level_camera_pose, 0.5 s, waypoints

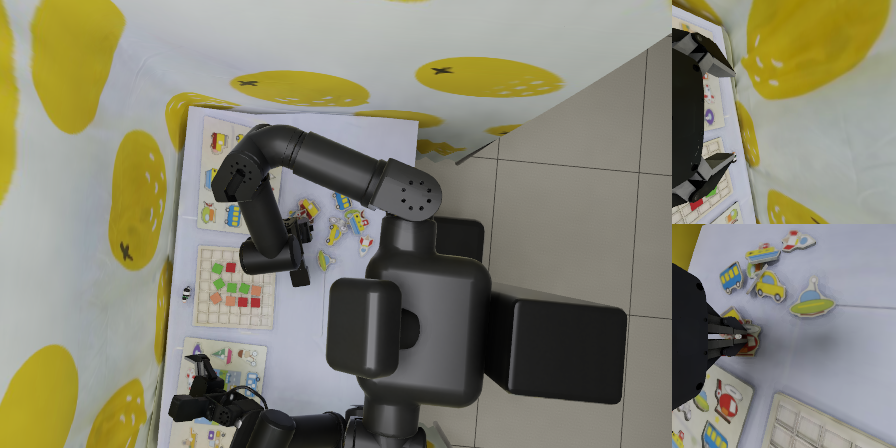R -94 1443 75, 8 95 30, -98 13 -15, 7. L -365 1251 -300, -79 57 22, 26 -1 97, 107. Camera 1473, 0 100 5, 100 0 0
R477861269508595530402513485007 L409813175421557522526499597107

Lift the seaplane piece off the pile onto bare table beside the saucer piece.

R476853269508595530402513485000
